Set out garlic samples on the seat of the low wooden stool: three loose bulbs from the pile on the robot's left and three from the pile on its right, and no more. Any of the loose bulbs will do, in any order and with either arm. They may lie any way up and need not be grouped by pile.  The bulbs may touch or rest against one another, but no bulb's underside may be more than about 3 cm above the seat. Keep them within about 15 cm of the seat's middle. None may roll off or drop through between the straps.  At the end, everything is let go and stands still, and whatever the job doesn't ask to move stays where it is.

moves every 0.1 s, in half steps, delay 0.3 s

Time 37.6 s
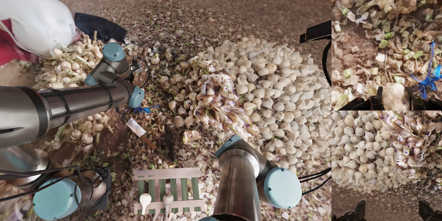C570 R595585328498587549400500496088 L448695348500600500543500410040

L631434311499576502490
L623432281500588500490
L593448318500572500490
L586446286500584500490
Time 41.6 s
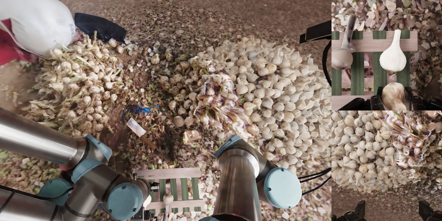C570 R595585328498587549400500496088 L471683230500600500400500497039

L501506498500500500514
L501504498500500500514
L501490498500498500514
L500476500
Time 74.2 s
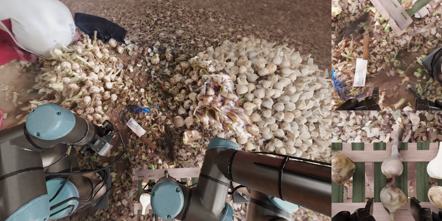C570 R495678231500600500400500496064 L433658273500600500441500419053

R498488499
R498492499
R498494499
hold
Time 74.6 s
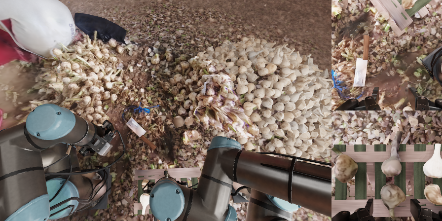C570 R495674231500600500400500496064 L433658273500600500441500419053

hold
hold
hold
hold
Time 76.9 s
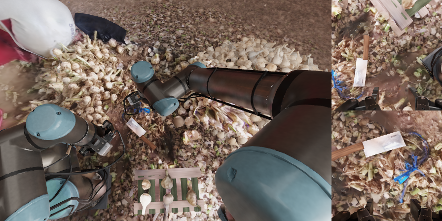C570 R476689324500600500454500589064 L433658273500600500441500419053

R585576667500556500500
R574562634500546500500
R549540583500528500500
R532524549500516500500
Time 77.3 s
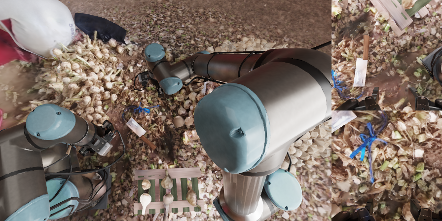C570 R485699351500600500482500598064 L433658273500600500441500419053

R519514527500508500500
R509508514
R506506508
R505504504
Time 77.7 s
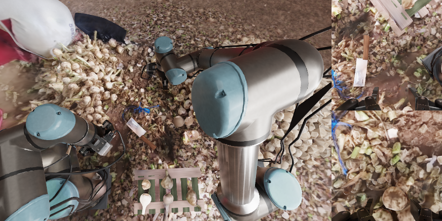C570 R492704363500600500496500600064 L433658273500600500441500419053

R503502503
hold
hold
hold
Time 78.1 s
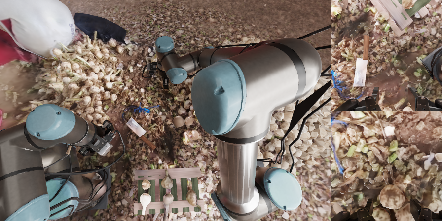C570 R493705364500600500497500600064 L433658273500600500441500419053

hold
R500512500
R500524500
R500536500
R502544501
R503548500
R503550500
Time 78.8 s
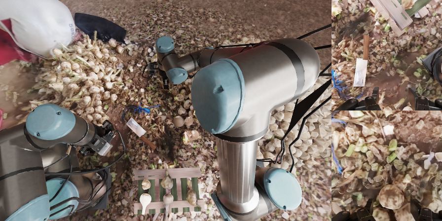C570 R493706365500600500498500600064 L433658273500600500441500419053

R503550500
R503544500
R503536500
R501530498
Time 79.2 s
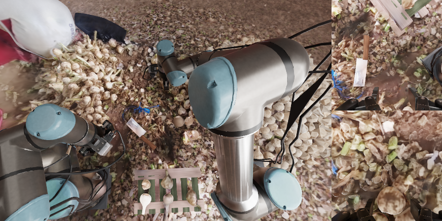C570 R493712365500600500498500600064 L433658273500600500441500419053

R501520498
R501514498
R503512497500500500460
R501510496500500500460
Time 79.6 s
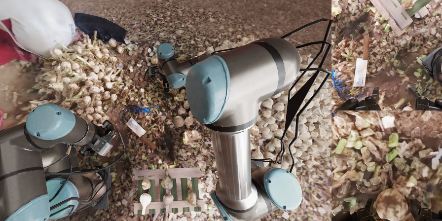C570 R494716365500600500498500600064 L433658273500600500441500419053

R502510494498500499460
R501508493
R500500500500500500460
R500500500500500500460
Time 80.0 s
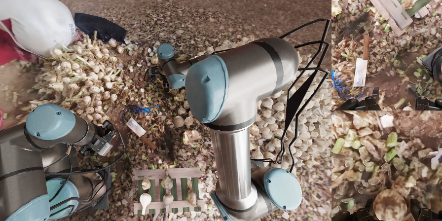C570 R494717366500600501498499600058 L433658273500600500441500419053

R500500500500500500460
R500500500500500500460
R500494500
R500490500
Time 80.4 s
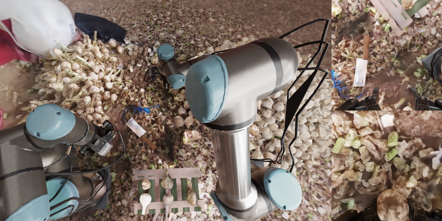C570 R494717366500600501498499600050 L433658273500600500441500419053

R500478500
R500466500
R500456500
R500452500
R500448500
R500448500
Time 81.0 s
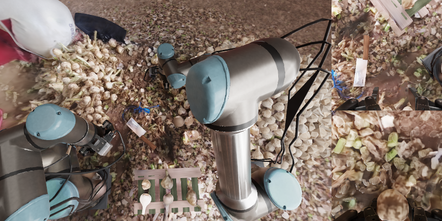C570 R494715366500600500498500600050 L433658273500600500441500419053

R500446500
R500454500
R500466500
R499476502
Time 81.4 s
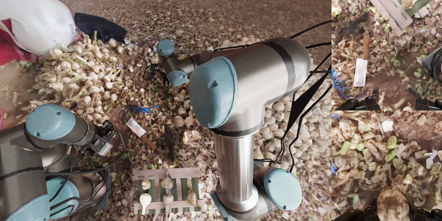C570 R494710365500600500498500600049 L433658273500600500441500419053

R499486502
R499492502
R500494500
R500496500
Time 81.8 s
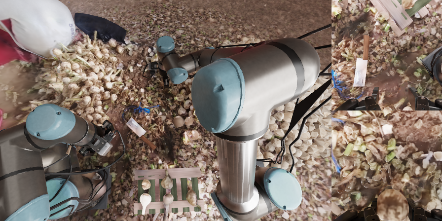C570 R494706365500600500498500600049 L433658273500600500441500419053

R500496500
hold
hold
hold
hold
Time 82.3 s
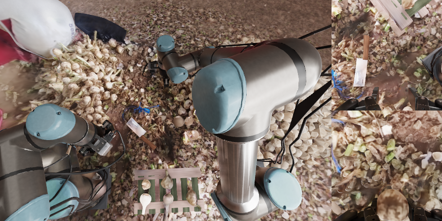C570 R494705366500600501498499600049 L433658273500600500441500419053

hold
R497494492497498500490
R486476467498492499490
R473448428498480499490
R456418377500466500490
R447390324500452500490
R448368271500440500490
R460392308500450500490
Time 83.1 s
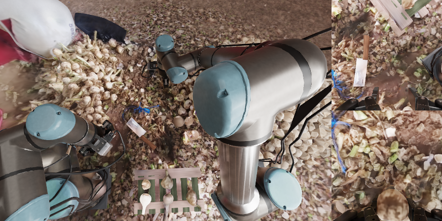C570 R492702362500600500495500600049 L433658273500600500441500419053

R469386274500442500490
R486386240500434500490
R494412285500446500490
R512410247500436500490
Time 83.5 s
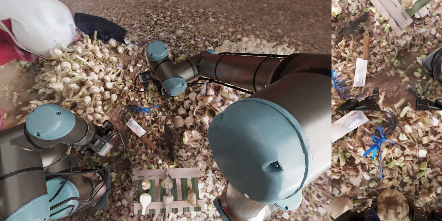C570 R486688340500600500474500597049 L433658273500600500441500419053

R535418220498428499490
R534440272498442499490
R558446245498434499490
R582462234500428500490
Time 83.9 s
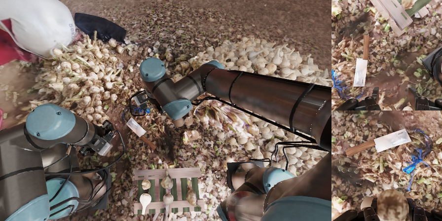C570 R485675312500600500451500587049 L433658273500600500441500419053

R572474287500442500490
R591486274500436500490
R607502277500434500490
R624516276500430500490
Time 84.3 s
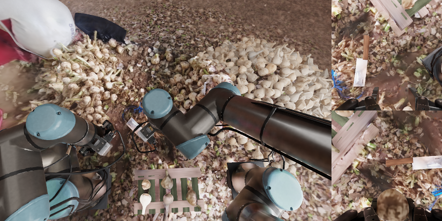C570 R491668281500600500429500571049 L433658273500600500441500419053

R600518327500444500490
R603528343500446500490
R596534366500452500490
R589534386498458499490
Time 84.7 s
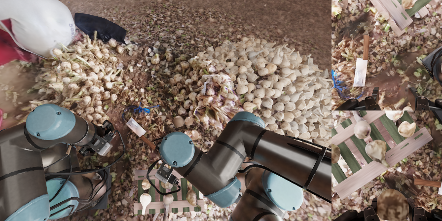C570 R503667254500600500413500549049 L433658273500600500441500419053

R572530412498466499490
R549522441498478499490
R530514465500486500490
R516508482500492500490
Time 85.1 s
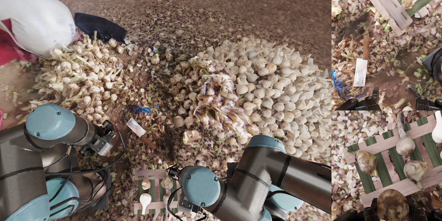C570 R514670238500600500405500530049 L433658273500600500441500419053

R508506491
R504504495
R503502497
hold
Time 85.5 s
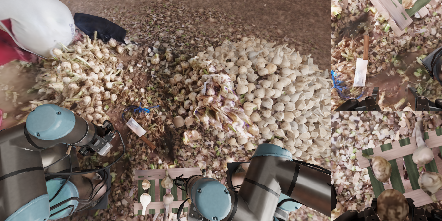C570 R519672232500600500403500524050 L433658273500600500441500419053

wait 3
R500512500
R499524502
R499536502
R499544502
R500548503
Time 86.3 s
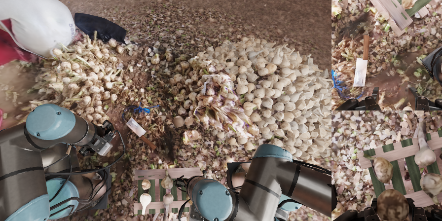C570 R519673232500600500403500522050 L433658273500600500441500419053

R500548503
R500550503
R500544503
R500534503
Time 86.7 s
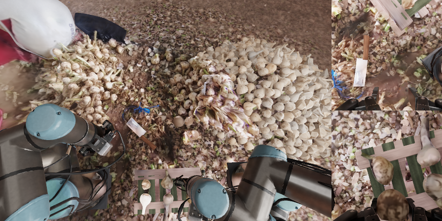C570 R519677232500600500403500522050 L433658273500600500441500419053

R500526503
R500518503500502500514
R499512502500502500514
R499506502500502500514
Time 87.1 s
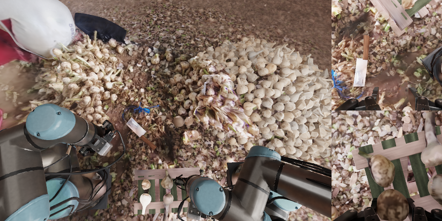C570 R519683232500600500403500522049 L433658273500600500441500419053

R499504502500500500514
R499490502500500500513
R500478500
R500466500
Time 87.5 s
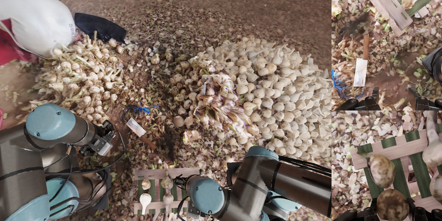C570 R519684232500600500403500523057 L433658273500600500441500419053

R499456502
R499450502
R499448502
R499448502
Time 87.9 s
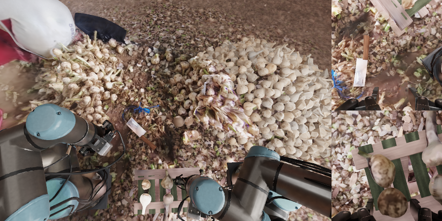C570 R519683232500600500403500522063 L433658273500600500441500419053

R499448502
R499456502
R499456502500500500524
R499456502500500500524
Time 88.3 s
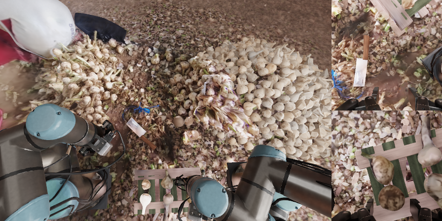C570 R519677232500600500403500522063 L433658273500600500441500419053

R499454502500500500524
R499450502500500500524
R499448502500500500512
R499448502
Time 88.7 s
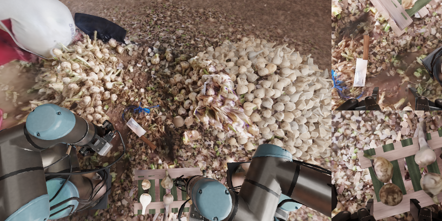C570 R519672232500600500403500522070 L433658273500600500441500419053

R499448502
R499448502
R500456500
R500468500
